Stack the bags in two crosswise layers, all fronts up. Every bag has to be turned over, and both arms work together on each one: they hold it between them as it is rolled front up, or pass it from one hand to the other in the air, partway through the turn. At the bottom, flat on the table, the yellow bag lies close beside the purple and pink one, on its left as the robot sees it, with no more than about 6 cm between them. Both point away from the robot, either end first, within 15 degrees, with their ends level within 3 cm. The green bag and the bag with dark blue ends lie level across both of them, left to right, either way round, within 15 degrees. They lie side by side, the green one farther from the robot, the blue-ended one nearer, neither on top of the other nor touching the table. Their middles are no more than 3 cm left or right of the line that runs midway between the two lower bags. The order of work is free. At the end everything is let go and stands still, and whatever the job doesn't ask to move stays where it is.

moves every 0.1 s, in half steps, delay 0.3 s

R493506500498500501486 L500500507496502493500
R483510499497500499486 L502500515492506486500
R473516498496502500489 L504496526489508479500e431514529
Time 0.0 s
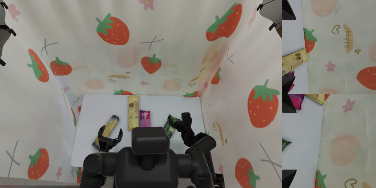C561 R563779359488558581599501514108e593764237 L454776339520524595598500479108e431728200

R467518499496502500495e508504521 L504496530486510473500e415518538
R460522499493500500500e512504528 L508498532484514474500
R457530498492500498500 L507496534485514472500
R451528500491500501500 L507494534485512472500
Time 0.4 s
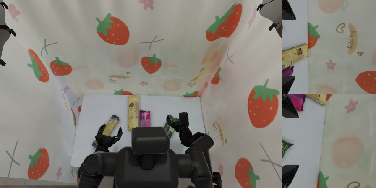C561 R559782359490560580599501512095e591766240 L455777343529529591595481476108e424731204

R444532497489500502500e480518533 L504500533485512472500
R443530500491502501500e489514535 L506502529484512470500e451530554
R444534497490500499500 L505506527482512471500e450526556
R442532498491500501500 L509508525482512471500
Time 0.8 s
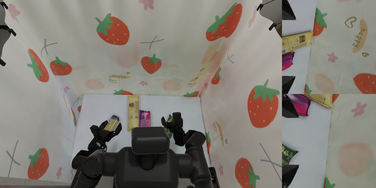C561 R550788358491565575599501510095e588769245 L458777348545532584585456471108e413737213

R442532498489502502500 L509508525484512470500
R444534497488502500500e481512538 L510510524484512470500
R441532499488502500500e493508542 L511512521482510471500
R448536499489500497500 L516512518481512469500
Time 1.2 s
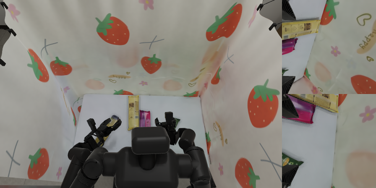C561 R540795357494571571600500508095e583772251 L461779353559530575569434472108e405743224

R442534498488500500500 L519512516481512469500
R447534497488502500500 L518514515481512469500
R445534499487502501500e472506534 L522516512481512469500
R447536497486504499500e478504537 L522518512481512469500
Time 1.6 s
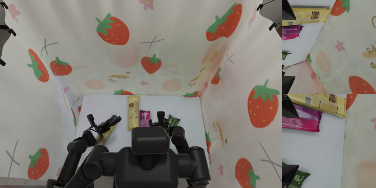C561 R529802356496576564600500507095e577774258 L464781356572525565550416477108e399747236

R451536500487502498500 L524518509480512468500
R450534498488502500500 L521518508482510471500
R460528499488502500500 L520516506485508476500
R466522498490502499500e488500531 L517512504488508481500
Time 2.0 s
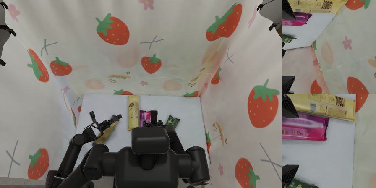C561 R519810356497582557600500504095e570775263 L469783358582514556526404486108e397750246

R481512500e511498529 L508508502494506490500
R488512500 L507506503495504491500
R488512500 L510506501494504490500
R485512498497500499500 L509508499494504490500
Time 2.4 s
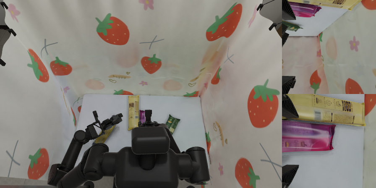C561 R513814355499586551600500502095e565776267 L472786359586507550513401493108e397753254

R486510499e513498520 L507506500495502491500
R487508501e520496525 L507504500496502493500
R494510501 L507504500496502493500
R490508499 L507504500496502493500
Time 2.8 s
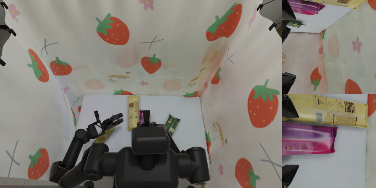C561 R510817355499586550600501502095e566776269 L474787359588504548506400497108e397755257

R490508499 L507504500496502493500
R493504500e508498514 L504502500
R496502500e508498514
R502502503
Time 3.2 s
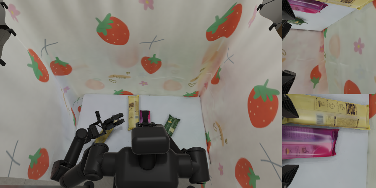C561 R509818355500586551600499502095e568775272 L475788359588501547501400500108e398756258

hold
hold
hold
R508512498498500501500
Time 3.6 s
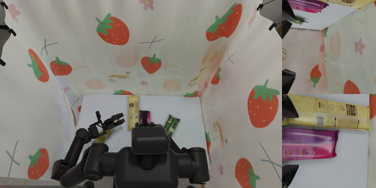C561 R508819355499586551600500502095e570775272 L475788359588501547501400500108e398756259

R517524494
R522540494
R516548492
R509542492e523496502
R505532492e519496507
R504522500
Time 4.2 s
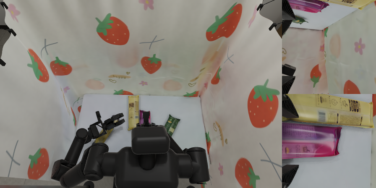C561 R511825355498586551600501502095e573775271 L475788359589500547501400500108e398756259

R507516500
R512510500
R516506499
R521504499
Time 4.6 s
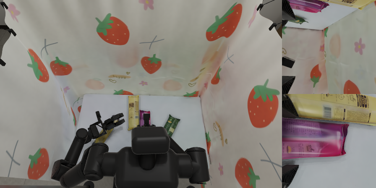C561 R512830354499587550600500502095e576774271 L475788359589500547501400500108e398756259

R526502500
R526502500e524494504
R525502499e522494505
R513494499
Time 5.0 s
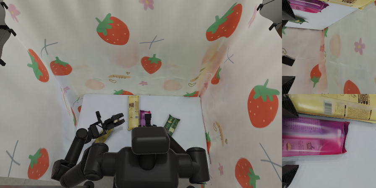C561 R514830354498587550600501502095e578774271 L475788359589500547501400500108e398756259

R502484499498500497495
R492476502
R486468508
R485474509
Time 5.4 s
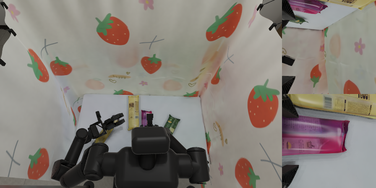C561 R517830353500587549600499502094e580773272 L475788359589500547501400500108e398756259

R485484509
R485490507
R489494505
R487494506
